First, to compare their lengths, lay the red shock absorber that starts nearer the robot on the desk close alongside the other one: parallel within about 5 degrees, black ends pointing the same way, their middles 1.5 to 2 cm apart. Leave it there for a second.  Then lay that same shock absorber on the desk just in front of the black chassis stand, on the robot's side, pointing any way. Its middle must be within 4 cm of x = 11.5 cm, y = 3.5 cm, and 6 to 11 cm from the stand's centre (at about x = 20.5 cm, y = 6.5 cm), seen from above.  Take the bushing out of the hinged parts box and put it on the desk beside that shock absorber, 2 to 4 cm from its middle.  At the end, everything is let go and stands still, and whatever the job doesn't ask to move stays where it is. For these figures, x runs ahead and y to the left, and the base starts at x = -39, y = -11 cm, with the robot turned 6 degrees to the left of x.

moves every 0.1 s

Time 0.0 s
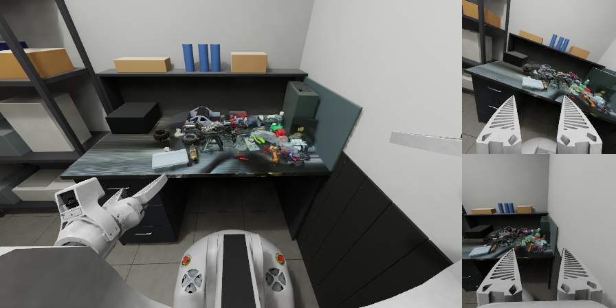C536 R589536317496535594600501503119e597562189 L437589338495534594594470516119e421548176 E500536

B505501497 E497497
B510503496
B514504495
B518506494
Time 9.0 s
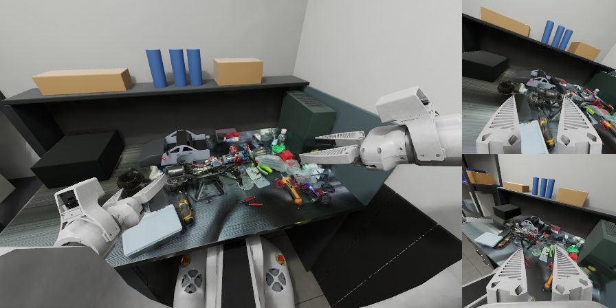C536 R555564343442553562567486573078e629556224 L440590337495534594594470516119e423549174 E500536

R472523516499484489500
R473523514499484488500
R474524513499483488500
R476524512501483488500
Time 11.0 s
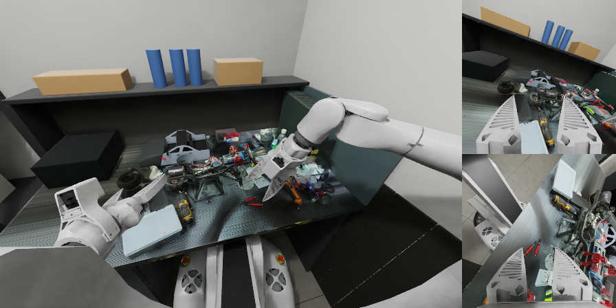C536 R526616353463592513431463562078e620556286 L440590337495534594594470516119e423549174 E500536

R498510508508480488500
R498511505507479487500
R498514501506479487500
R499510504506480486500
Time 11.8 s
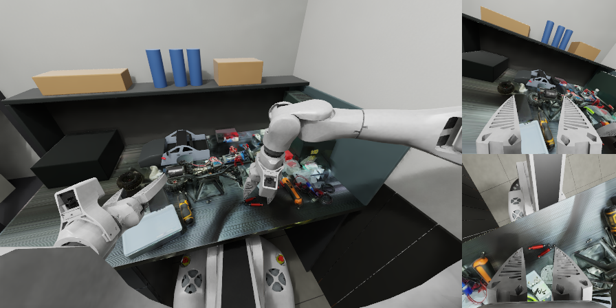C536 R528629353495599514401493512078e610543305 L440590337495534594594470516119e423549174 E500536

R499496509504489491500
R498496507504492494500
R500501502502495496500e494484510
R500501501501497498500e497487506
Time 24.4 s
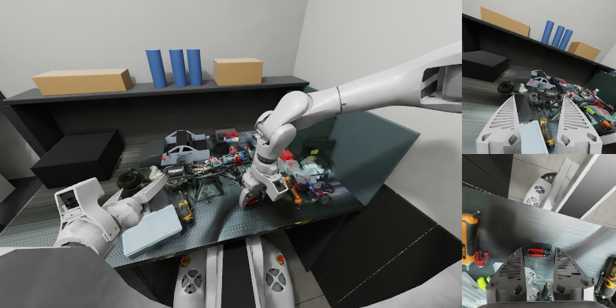C536 R524634355493598516412501452083e602521316 L440590337495534594594470516119e423549174 E500536

R496513504500505500500
R496512503499504500500
R497510502499503500500
R498508501
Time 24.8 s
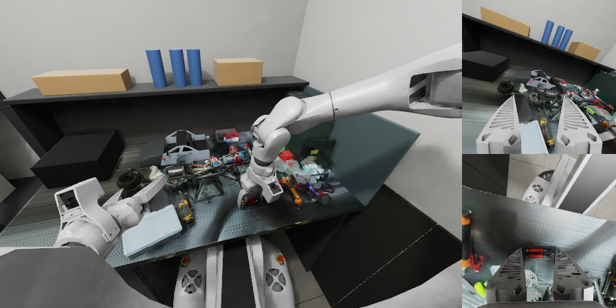C536 R523638356494599516410501456083e600523317 L440590337495534594594470516119e423549174 E500536

R499505500
R500503501
R500503501
R499503500
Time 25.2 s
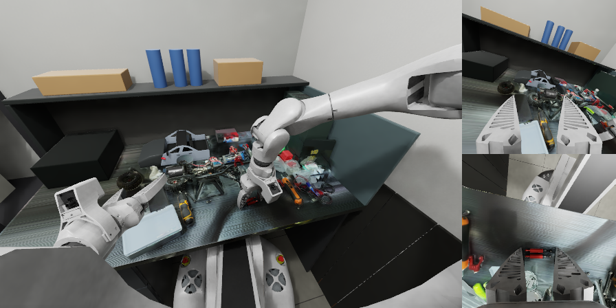C536 R523638356494599515410501456083e599524317 L440590337495534594594470516119e423549174 E500536

hold
hold
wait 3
R500500500500501500495
R500500500500501500495
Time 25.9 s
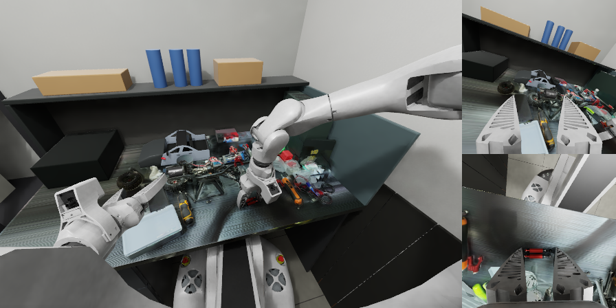C536 R522639356494599516410501457081e599524317 L440590337495534594594470516119e423549174 E500536

R501500500500500500494
R501500499500500500494
R500500499500500500494
R500500500500500500494
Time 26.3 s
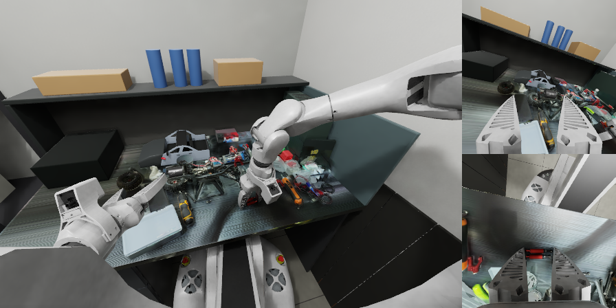C536 R522639356493599516410501457070e599524317 L440590337495534594594470516119e423549174 E500536

R500500501500500500494
R500500500500500500494
R500500500500500500495
R500500500500500500507
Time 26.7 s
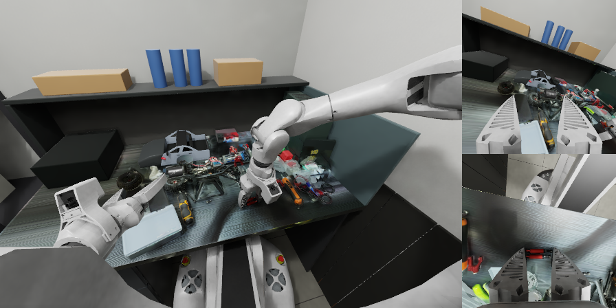C536 R522639356494599516410501457069e599524317 L440590337495534594594470516119e423549174 E500536

hold
hold
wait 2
R500495499500501500500
R500489498500502500500
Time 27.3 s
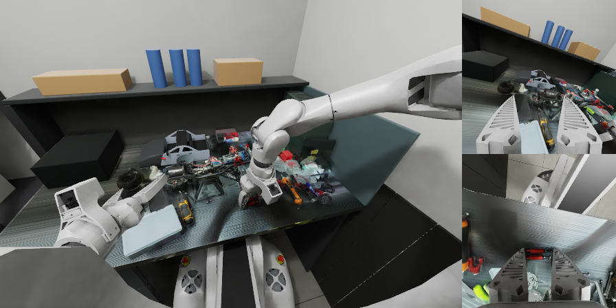C536 R523638355494599515409501458069e599524317 L440590337495534594594470516119e423549174 E500536

R486484495500505500500
R473481493501507501500
R458488493501507501500
R450494495501508500500
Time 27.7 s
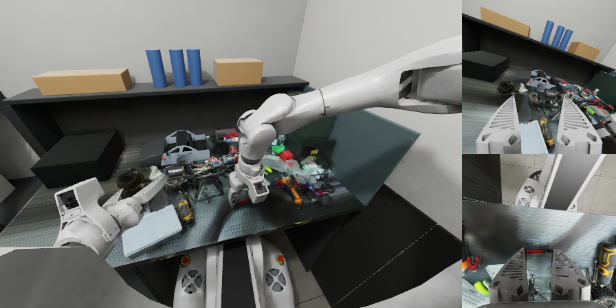C536 R514633353495599516406501466069e595523319 L440590337495534594594470516119e423549174 E500536

R447501501500507500500
R448504507500507500500
R460510507500506500500
R471516504500504500500
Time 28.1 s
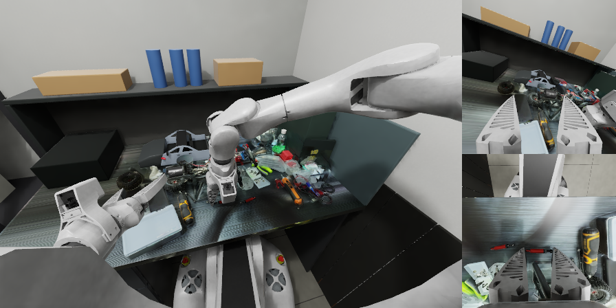C536 R495634355497598517403501476069e577527324 L440590337495534594594470516119e423549174 E500536

R485514502e482499503
R493509500e491492502
R497501504
R498501503
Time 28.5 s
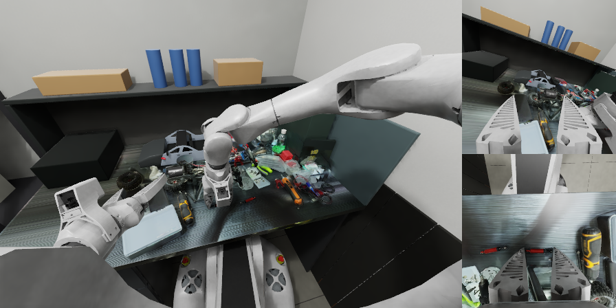C536 R492639355498599517403502478069e572527325 L440590337495534594594470516119e423549174 E500536

R499501502
R498500501
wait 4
R500500501500500501515
R500500501500500501515
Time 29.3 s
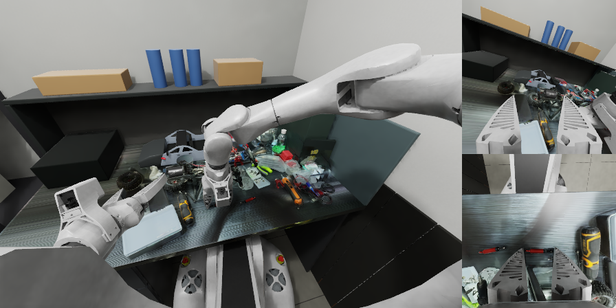C536 R491639355497599517402501478078e572527325 L440590337495534594594470516119e423549174 E500536

R501500501500500500510
hold
hold
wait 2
R501494500
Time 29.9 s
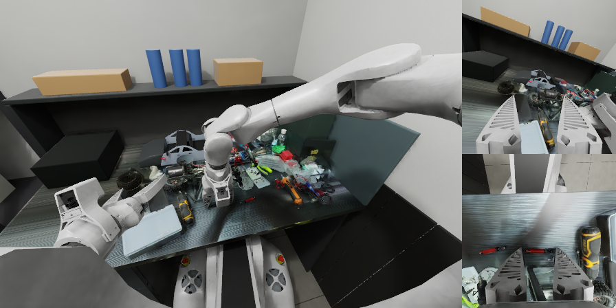C536 R492639355497599517402501478083e573526324 L440590337495534594594470516119e423549174 E500536

R501488499
R514483492500498500500
R527480487499497500500
R541483489500497500500e539473493
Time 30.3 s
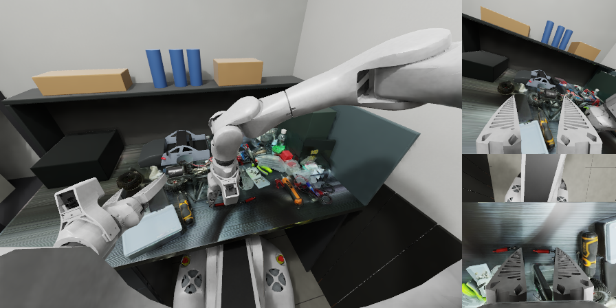C536 R497633352497599517403501476083e579522324 L440590337495534594594470516119e423549174 E500536

R548487491500496500500e544475489
R538488499501490501500
R529491503501485501500
R529493506501479502500
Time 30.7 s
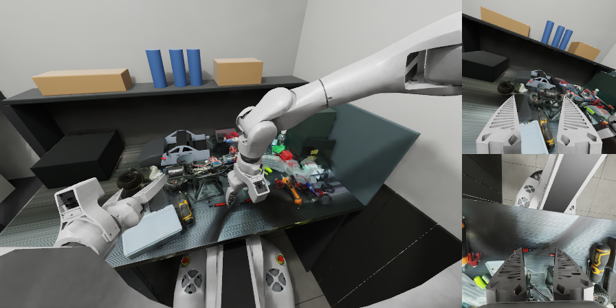C536 R514629352492598518409500458083e595514319 L440590337495534594594470516119e423549174 E500536

R533494508502474502500
R538495511501473502500
R538495513501473502500
R536496517501473501500e523512484
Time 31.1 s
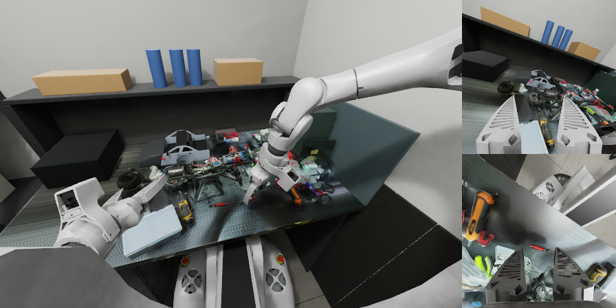C536 R527627359482597517434501425083e606513313 L440590337495534594594470516119e423549174 E500536

R527497516501475502500e518514487
R522504504499485500500
R516503507499485501500
R510501508500487501500
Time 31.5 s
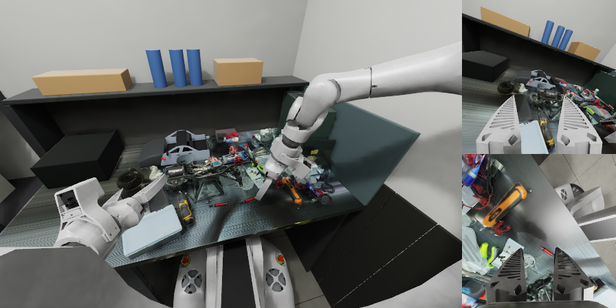C536 R535627364477597512456501410083e611515310 L440590337495534594594470516119e423549174 E500536

R512499514500482502500
R511500523500473499500
R510500529500469497500
R501500532500470496500
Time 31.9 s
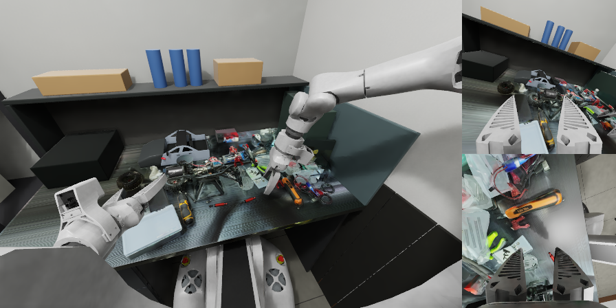C536 R540628372477597504487501401083e609514311 L440590337495534594594470516119e423549174 E500536

R498502532500471496500
R495505527500474496500
R494507521500478497500
R495507513499486498500
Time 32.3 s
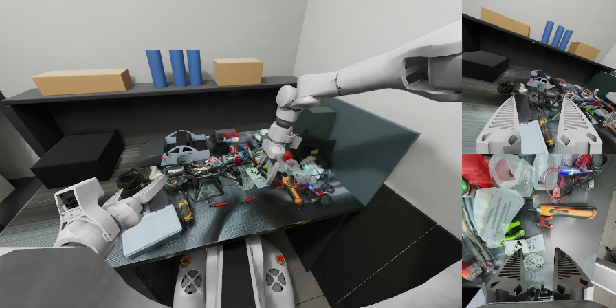C536 R540628385483598497526502403083e596516319 L440590337495534594594470516119e423549174 E500536

R496506507499491499500
R497504502499496500500e490498505
R497502499e495495503
R495497502
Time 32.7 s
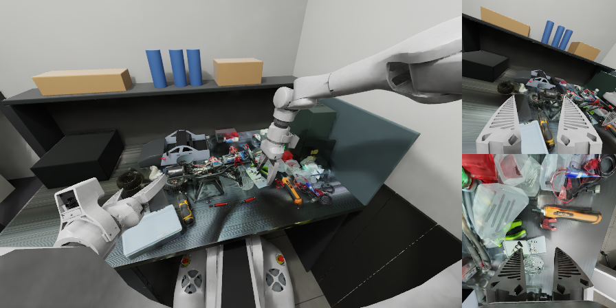C536 R540630386484599495531500405083e592517321 L440590337495534594594470516119e423549174 E500536

R496498501
R497499501
R497500500
R497500500
R498500500
hold
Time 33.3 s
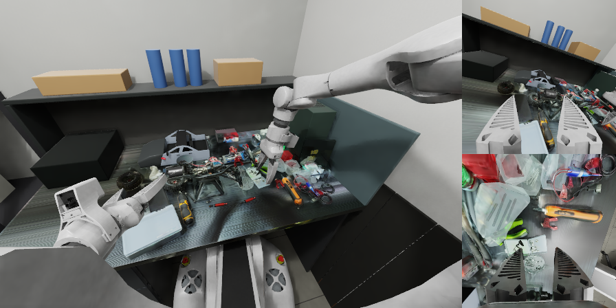C536 R539630386484599495531501405083e592517321 L440590337495534594594470516119e423549174 E500536

hold
hold
R500502500500498499460
R501503500501497499460
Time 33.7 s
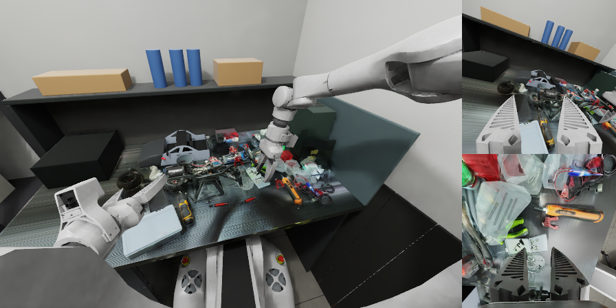C536 R538629386484599496532501405052e591517321 L440590337495534594594470516119e423549174 E500536

R504507501501494497460
R505509502502492496474e489494504
R505510502502490495484e487493505
R501504507503489495500
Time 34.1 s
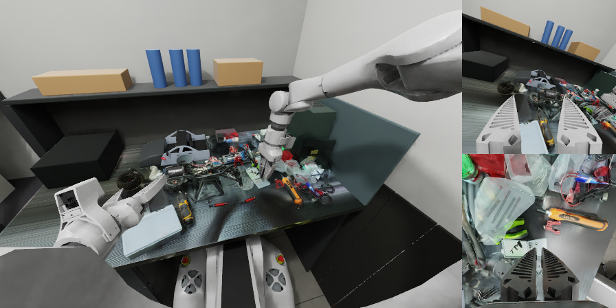C536 R540633387489599496543501410012e589516322 L440590337495534594594470516119e423549174 E500536

R503506507503490495500
R505509504502491495500
R504508502501493497500
R503506501501495498500e491493503
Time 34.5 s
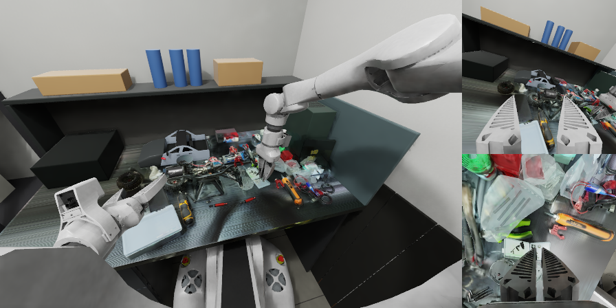C536 R541636388494600498552501415013e585516323 L440590337495534594594470516119e423549174 E500536

R504504500e493492502
R497496504
R499498503
R500499502
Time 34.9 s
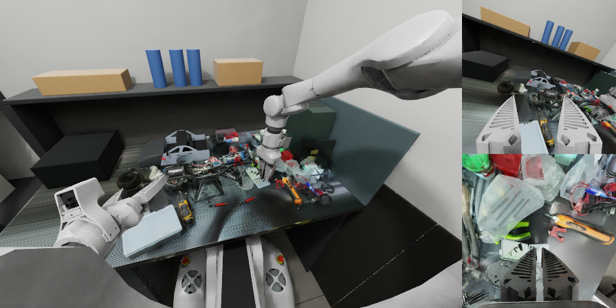C536 R541636388495600498554501416013e584515323 L440590337495534594594470516119e423549174 E500536

R500499502
hold
R500502501
R501505501
R501507500
R501508499
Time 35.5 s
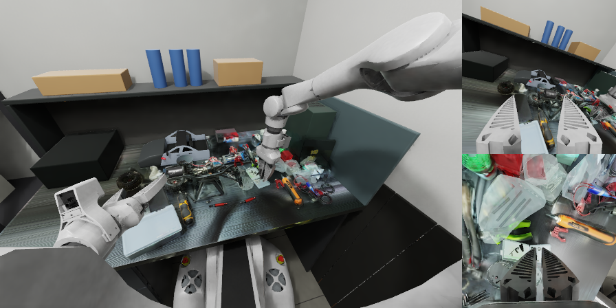C536 R541637389495600499553502415013e584515323 L440590337495534594594470516119e423549174 E500536

R501507498e493498502
R501506498e493496502
R501506499
R501507498
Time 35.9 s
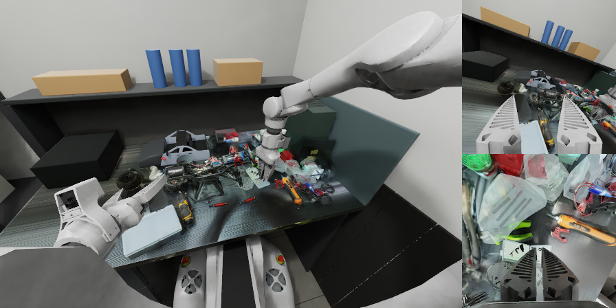C536 R541637389495600499554502416012e582514324 L440590337495534594594470516119e423549174 E500536

R501507497
R502507497
R502506497
R502506496
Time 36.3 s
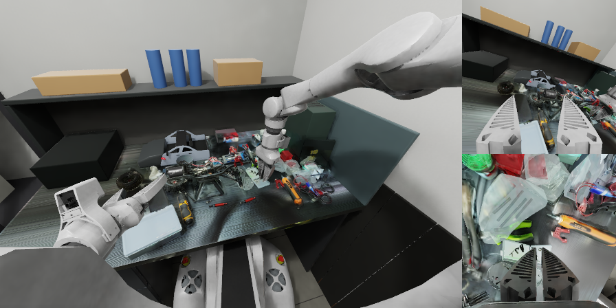C536 R541638389495600499554502416012e582514324 L440590337495534594594470516119e423549174 E500536

R502506496
R502506496
R503506496
R503506496
R503506496
R503506496
R503506496
R503506496
R503506496
R502503497
R501499499
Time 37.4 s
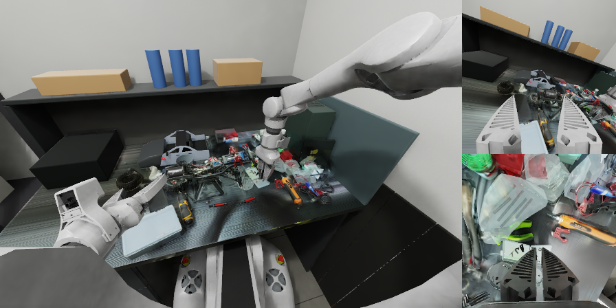C536 R541638390495600500554502416012e582514324 L440590337495534594594470516119e423549174 E500536

R501498499
R501498498
R500499497
R501500496e495491501
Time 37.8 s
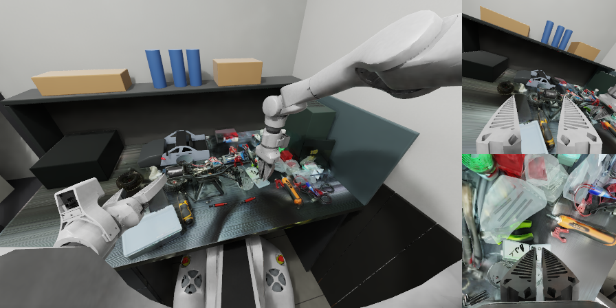C536 R541637389495600499554501416013e582513324 L440590337495534594594470516119e423549174 E500536

R502501496e495490501
R499499498
R500500498
R501501499
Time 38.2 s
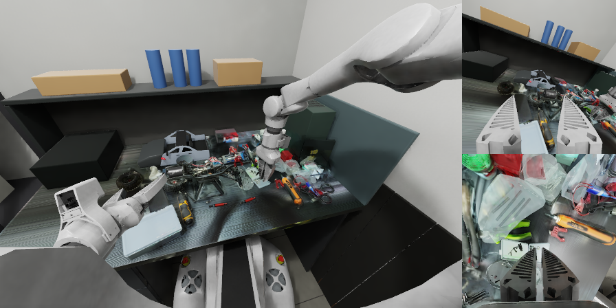C536 R541637388495600499554502416013e581511324 L440590337495534594594470516119e423549174 E500536

R501502499
R502502499
R502502499
Re496498501
Re496498501
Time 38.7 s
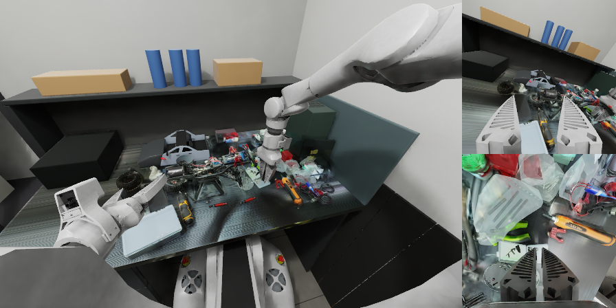C536 R542638388495600498553501415013e581511324 L440590337495534594594470516119e423549174 E500536

R497498501
R499499502
hold
hold
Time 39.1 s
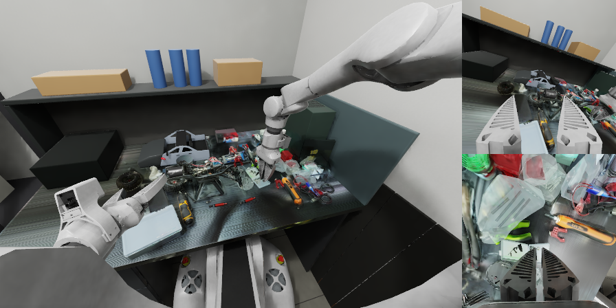C536 R541637388495600499554502416013e580510324 L440590337495534594594470516119e423549174 E500536

hold
hold
hold
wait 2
R500501501
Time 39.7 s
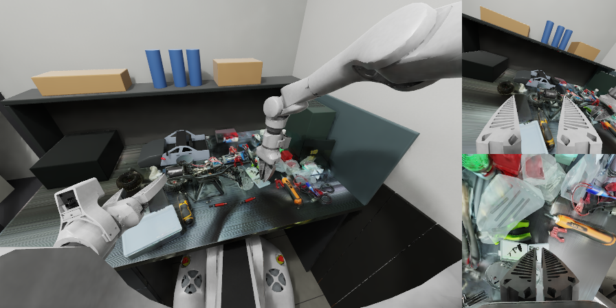C536 R541637388495600499554502416013e580510324 L440590337495534594594470516119e423549174 E500536

R500502502
R500503500
R500503499
R499503499
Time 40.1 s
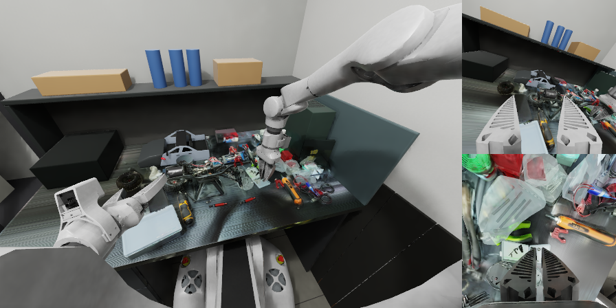C536 R541637389495600499554502416013e580511324 L440590337495534594594470516119e423549174 E500536

R499504498
R499505498
R500505499
R500505499
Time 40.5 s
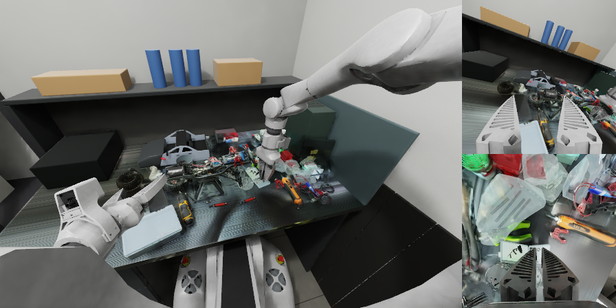C536 R541638389495600499554502416013e580512324 L440590337495534594594470516119e423549174 E500536

R500505499
R499503499
R499502500
hold
hold
R500502499
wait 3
R500502500
R500502500
R500502500
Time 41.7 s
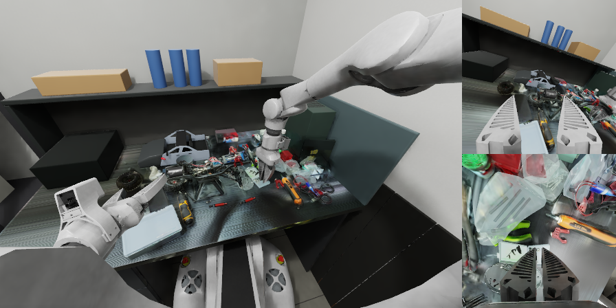C536 R541639389495600499554502416013e580512324 L440590337495534594594470516119e423549174 E500536

R500502499
R501502499
R501502499
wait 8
R500502499499500500495
R500502499499500500495
R500502499500500500495
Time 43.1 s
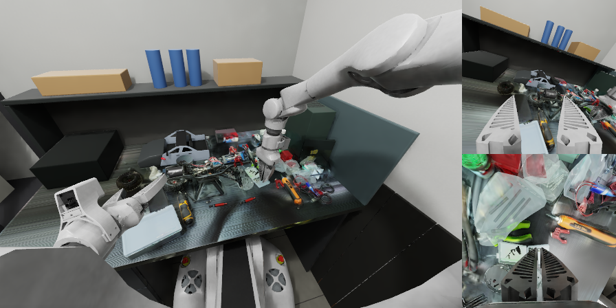C536 R541639389495600498554501416007e579513324 L440590337495534594594470516119e423549174 E500536

R500502499500500500495
R500501499500500500495
R500501499500500500495
R500501499500500500507
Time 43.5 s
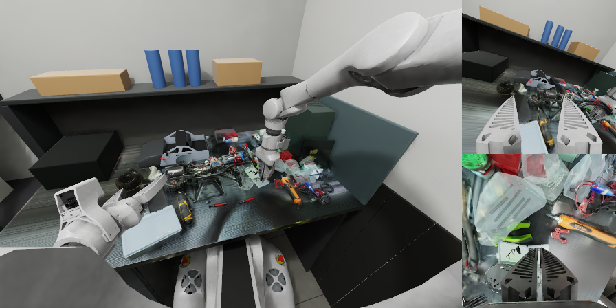C536 R541639389495600499554502416007e580513324 L440590337495534594594470516119e423549174 E500536

R501501498
R501502499
R501502499
R501501499
R501501499
R501502499
R501502499
R501501499
R501501499
R501502499
R501502499
R501501499
R502498499
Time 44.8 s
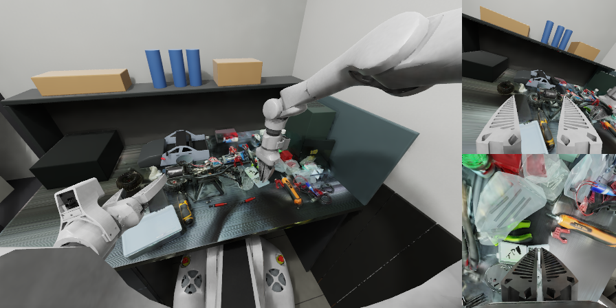C536 R541639389495600499554502416007e580512324 L440590337495534594594470516119e423549174 E500536

R502495499
R503490497499503500500
R504485497500505500500
R506485492500514501500
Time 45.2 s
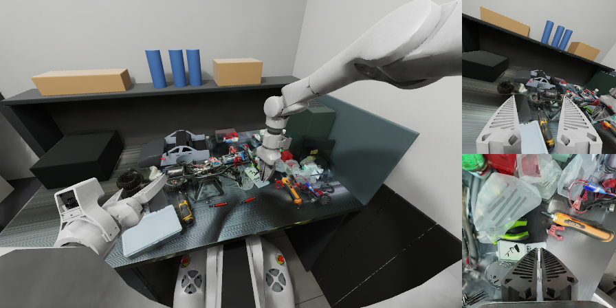C536 R541636386494600498549501413007e582508323 L440590337495534594594470516119e423549174 E500536

R507487488500521502500
R512489480500526502500
R514490472500528502500
R513492471500529503500
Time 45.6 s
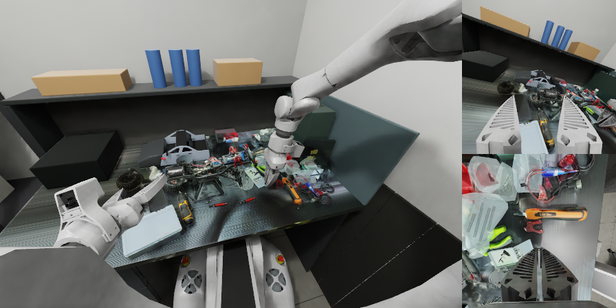C536 R544634376489599500514502401007e589498320 L440590337495534594594470516119e423549174 E500536

R510493474500530503500
R506494479500527502500
R501495482500523502500
R496496482499514501500
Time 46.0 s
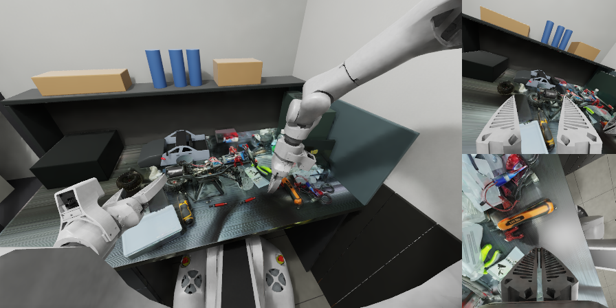C536 R545633368486599504481502402007e596494316 L440590337495534594594470516119e423549174 E500536

R493496480499508500500
R479496475500504499500
R468496469500502498500
R456498469499502498500
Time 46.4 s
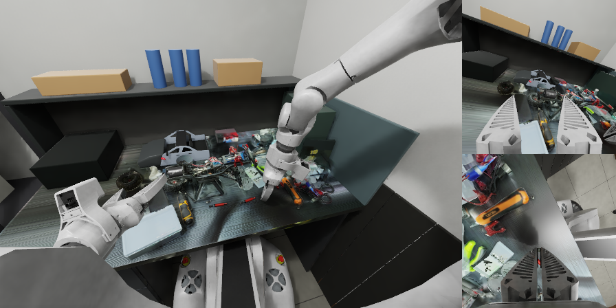C536 R536632357486599505473501404007e594492316 L440590337495534594594470516119e423549174 E500536

R450499472499502497500
R446504478499500496500
R445507484498499495500e449517518
R445509494498499495500e446524516
